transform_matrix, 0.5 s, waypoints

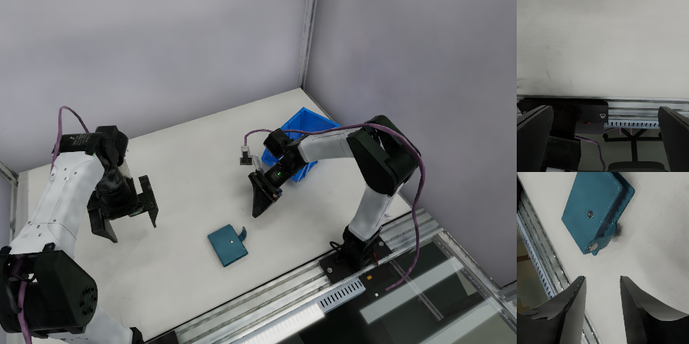R 221 -100 75, -5 83 -56, 46 -47 -75, 29. L 246 209 181, 3 3 -100, 1 -100 -2, 87. Camera -178 82 815, 56 -26 -79, -43 -90 0
right matrix: 0.888 0.457 -0.055 0.221 0.295 -0.474 0.830 -0.100 0.353 -0.753 -0.556 0.075; gripper: 0.029
left matrix: 0.999 0.007 0.035 0.246 0.006 -1.000 0.025 0.209 0.035 -0.025 -0.999 0.181; gripper: 0.087

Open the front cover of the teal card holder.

right matrix: 1.000 -0.012 -0.027 0.239 0.015 -0.579 0.815 -0.082 -0.026 -0.815 -0.578 0.066; gripper: 0.026
left matrix: 0.975 -0.165 0.149 0.247 -0.162 -0.986 -0.033 0.297 0.152 0.008 -0.988 0.198; gripper: 0.088
